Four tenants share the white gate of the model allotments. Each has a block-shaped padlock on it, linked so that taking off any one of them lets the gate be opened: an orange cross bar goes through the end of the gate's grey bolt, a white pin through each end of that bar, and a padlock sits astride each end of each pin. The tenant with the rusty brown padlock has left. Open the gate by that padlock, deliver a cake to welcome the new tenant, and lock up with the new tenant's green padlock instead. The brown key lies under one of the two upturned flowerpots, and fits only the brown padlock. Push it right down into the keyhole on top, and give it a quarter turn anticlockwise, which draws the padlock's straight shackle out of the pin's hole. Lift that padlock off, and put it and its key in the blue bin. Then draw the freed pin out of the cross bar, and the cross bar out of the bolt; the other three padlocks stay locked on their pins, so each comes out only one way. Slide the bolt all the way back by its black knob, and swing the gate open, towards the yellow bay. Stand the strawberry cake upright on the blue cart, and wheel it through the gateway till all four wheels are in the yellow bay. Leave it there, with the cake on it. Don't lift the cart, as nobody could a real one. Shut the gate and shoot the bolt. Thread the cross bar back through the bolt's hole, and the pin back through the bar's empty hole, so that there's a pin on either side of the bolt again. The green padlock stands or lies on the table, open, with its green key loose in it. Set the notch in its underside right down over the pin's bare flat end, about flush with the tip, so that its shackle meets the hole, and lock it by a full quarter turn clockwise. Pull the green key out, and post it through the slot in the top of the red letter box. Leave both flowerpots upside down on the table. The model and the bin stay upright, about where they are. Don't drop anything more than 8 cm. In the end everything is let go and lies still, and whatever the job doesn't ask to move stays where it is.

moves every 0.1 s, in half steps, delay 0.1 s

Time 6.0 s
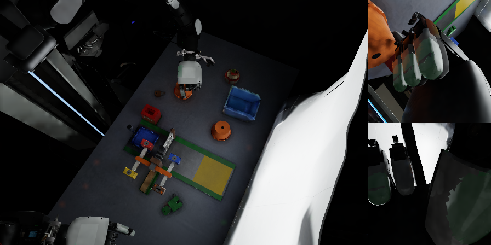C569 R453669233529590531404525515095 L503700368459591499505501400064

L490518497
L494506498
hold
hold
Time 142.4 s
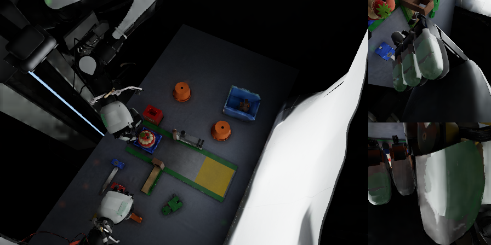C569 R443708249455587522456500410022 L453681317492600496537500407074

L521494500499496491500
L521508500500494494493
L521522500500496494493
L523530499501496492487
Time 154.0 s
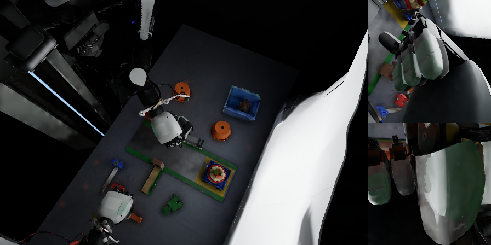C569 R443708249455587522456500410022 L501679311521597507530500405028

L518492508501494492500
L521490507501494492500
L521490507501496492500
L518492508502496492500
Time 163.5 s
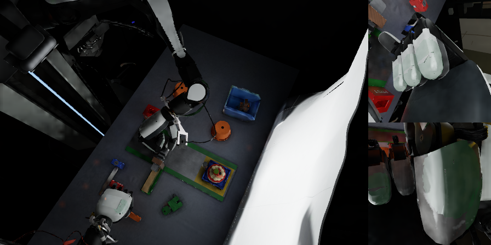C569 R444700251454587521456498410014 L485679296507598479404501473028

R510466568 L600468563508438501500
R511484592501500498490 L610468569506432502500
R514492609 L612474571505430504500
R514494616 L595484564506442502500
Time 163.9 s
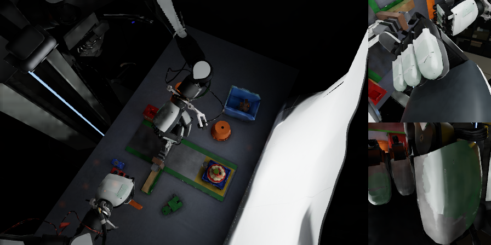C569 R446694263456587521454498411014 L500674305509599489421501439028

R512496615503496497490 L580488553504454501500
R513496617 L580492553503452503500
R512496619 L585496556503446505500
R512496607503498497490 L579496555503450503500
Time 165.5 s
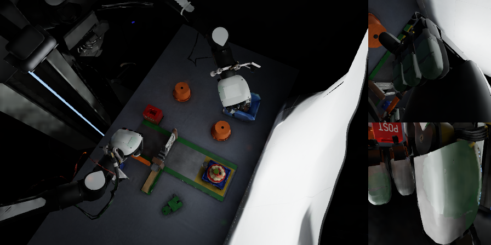C569 R451694297457588521455500411014 L547677337495600499523500403028

L505500504
L506500506
L506500506
L506500506
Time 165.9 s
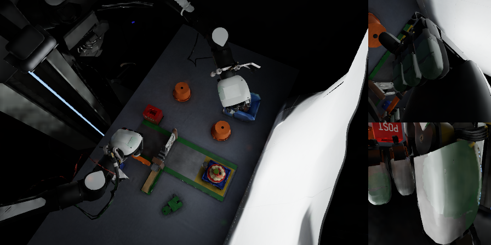C569 R451694297457588522455500411014 L547677337495600499522500403028

L505500506
L505500506
L506498506
L506498506
R508498496 L506498506
R516498490499498502490 L506500506
R519498487 L506500506
R520500490 L507498504
R518502491 L506498506
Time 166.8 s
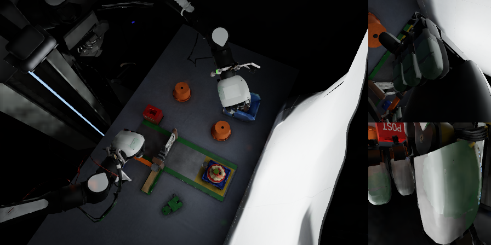C569 R453693296457588521456500410014 L547677337495600499522500403028

R516502490 L506498506
R510502495 L506498506
R505502497 L506498506
R503502497 L506500506
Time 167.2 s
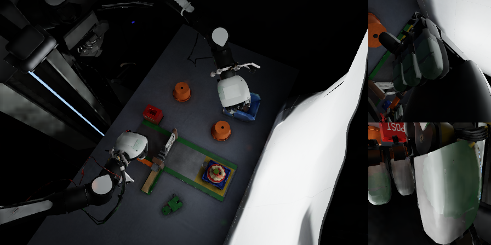C569 R455693295456587521456500410014 L547677337495600499522500403028

L506500506
R503500497 L506498506
L506498506
L506498506
L506498506
L506498506
L506498506
L505498504
L503500503
hold
R508502496
R517502493
R528502486
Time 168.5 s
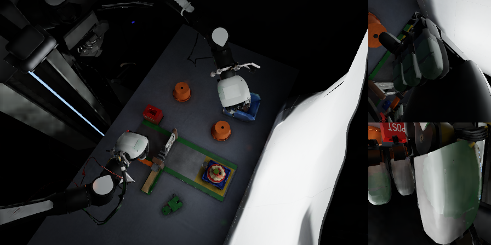C569 R456693294456587521457500410014 L547677337495600499522500403028

R535502482
R538502480
R538502480
R523502488
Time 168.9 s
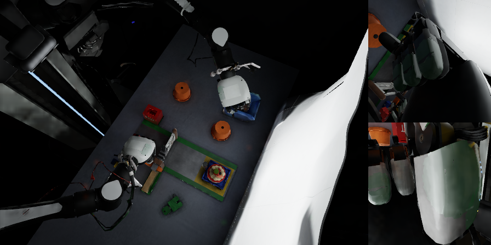C569 R463693291457588521456500410014 L547677337495600499522500403028

R508502496
hold
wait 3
R508500496
R519500491
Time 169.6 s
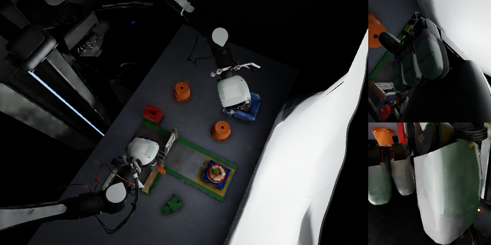C569 R465694289457588521456500410014 L547677337495600499522500403028

R535500484
R545500478
R532500485
R514500494
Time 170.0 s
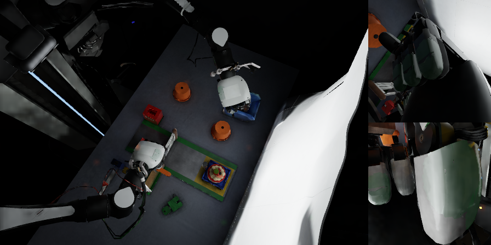C569 R471693286456587521456500410014 L547677337495600499522500403028

hold
hold
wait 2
R500500500500500500517
R500500500500500500517
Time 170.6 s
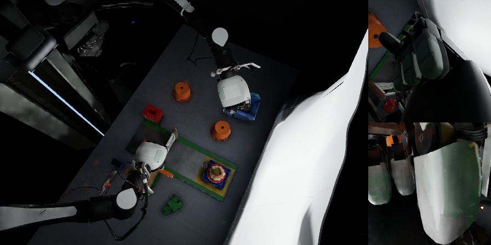C569 R472693286457588521456500410014 L547677337495600499522500403028

R500500500500500500513
R500502500500500500508
R500502500500500500506
R500502500500500500505
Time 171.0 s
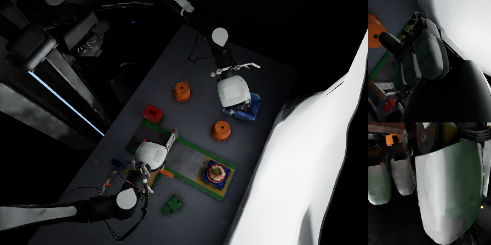C569 R472693286457588521456500410019 L547677337495600499522500403028

R500502500500500500505
R498502499500500500505
R500476500500500500505
R500450500498500499505
R491436501499500496505
R479438500499500496505
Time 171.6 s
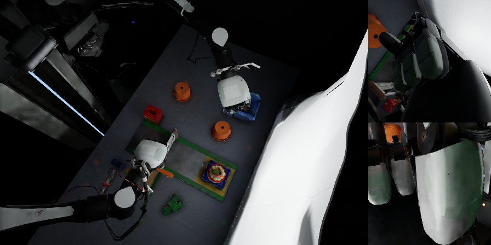C569 R472687287457587521455500410020 L547677337495600499522500403028

R450450499497502495500
R431460499497502491500
R427476500499500491500
R435490498497502495500
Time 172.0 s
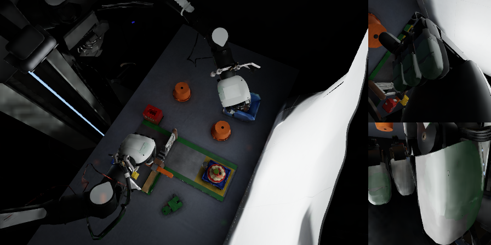C569 R463678288460589521455501411021 L547677337495600499522500403028

R442498496497504495500
R444500499498502493500
R442518498497502495500
R444534499495502494500
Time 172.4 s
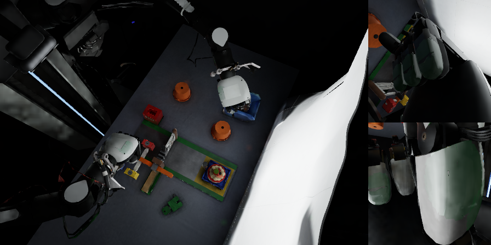C569 R454677288464591520455501411021 L547677337495600499522500403028

R440560498493504496500
R437576499491504495500
R453574498492504498500
R471564499
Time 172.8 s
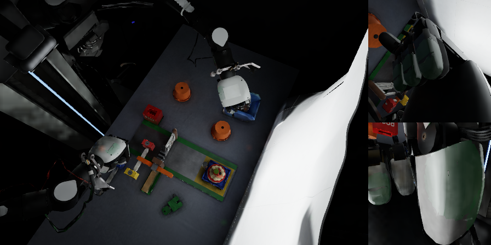C569 R442689288470594516454501411021 L547677337495600499522500403028

R489536501
R496516501
hold
hold
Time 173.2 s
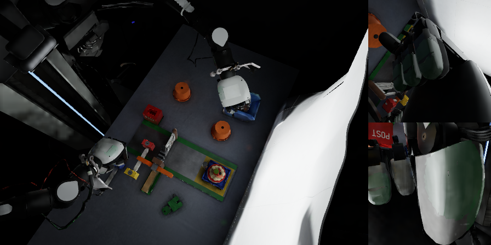C569 R440695288470594516453500412021 L547677337495600499522500403029

hold
R501518498499502502515
R501536496499504502515
R499546496497504501512
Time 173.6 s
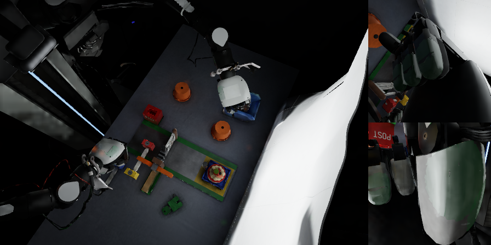C569 R440697288470594517452500412025 L547677337495600499522500403029

R499546497499504502509
R498530499499502502507
R497512501499500502506
R500502500500500500505
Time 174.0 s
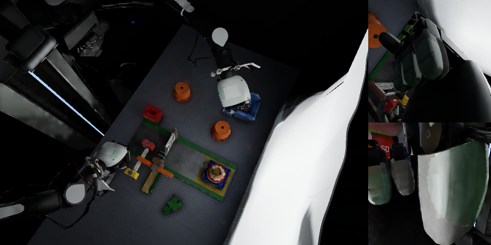C569 R440704288469594517450499413031 L547677337495600499522500403029

R500500500500500500505
R500500500500500500505
R500500500500500500466
R500502500500500500466
R500502500500500500481
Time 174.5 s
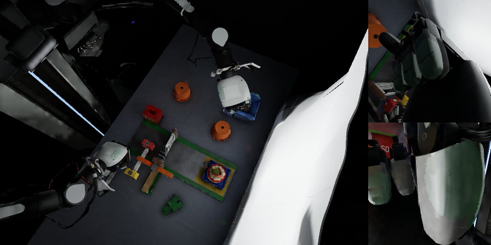C569 R440704288470594517450499413022 L547677337495600499522500403029

R500500500500500500483
R500500500500500500483
R500500500500500500483
R500476500
R502454501
R508424502497500497490
